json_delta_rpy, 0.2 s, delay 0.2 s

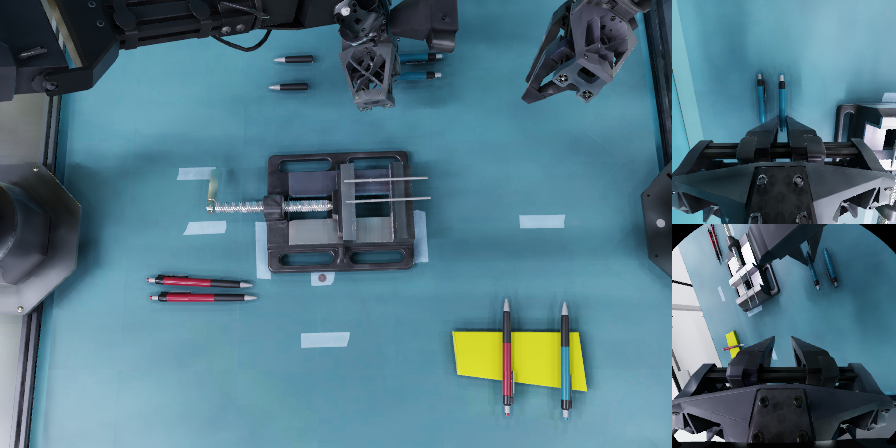R 145 -208 149, -24 45 -86, 86 -31 -41, 26. L 219 -49 30, 2 -34 -94, -100 1 -2, 8. Camera -156 1 782, 22 3 -98, -1 -100 -4

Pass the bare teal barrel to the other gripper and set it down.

{"right": {"position": {"x": -34.2, "y": -3.3, "z": -2.3}, "rotation": {"roll": -1.3, "pitch": -1.7, "yaw": -5.4}, "grip": 0.39}, "left": {"position": {"x": 0.0, "y": 0.5, "z": -1.8}, "rotation": {"roll": 0.0, "pitch": -0.1, "yaw": 0.2}, "grip": 0.00}}
